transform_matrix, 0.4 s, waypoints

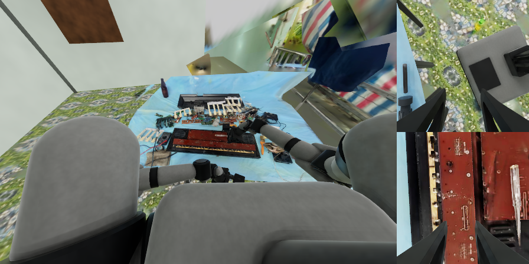R 541 -155 77, 7 42 -90, 99 -17 0, 33. L 250 -79 65, -18 -42 -89, -92 40 0, 42. Base. Camera 62 59 662, 69 -1 -72, -1 -100 0
right matrix: 0.149 0.986 0.071 0.541 0.891 -0.165 0.422 -0.155 0.428 0.000 -0.904 0.077; gripper: 0.033
left matrix: -0.355 -0.918 -0.180 0.250 -0.818 0.398 -0.416 -0.079 0.454 -0.001 -0.891 0.065; gripper: 0.042
base: 0.000 0.000 0.000

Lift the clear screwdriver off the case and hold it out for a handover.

right matrix: 0.150 0.986 0.071 0.541 0.891 -0.166 0.422 -0.155 0.428 0.000 -0.904 0.077
left matrix: -0.354 -0.918 -0.180 0.250 -0.817 0.397 -0.417 -0.079 0.454 -0.001 -0.891 0.065; gripper: 0.041
base: 0.020 0.002 0.007
